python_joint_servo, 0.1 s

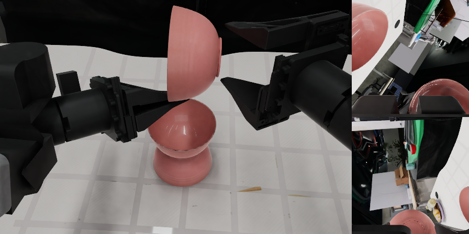R joints 26 71 48 14 1 95, 367 -29 285, 90 41 -16, -18 1 -98, 74. L joints -8 85 47 20 52 -107, 343 37 239, 46 -87 -19, 54 10 84, 3. Camera 53 40 544, 65 1 -76, -2 -100 -3
right.servo_j([0.449, 1.242, 0.834, 0.252, 0.023, 1.656])
right.gripper.move(0.074)
left.servo_j([-0.137, 1.491, 0.826, 0.348, 0.913, -1.871])
left.gripper.move(0.003)

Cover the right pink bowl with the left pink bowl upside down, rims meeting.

right.servo_j([0.475, 1.237, 0.832, 0.260, 0.047, 1.663])
left.gripper.move(0.000)
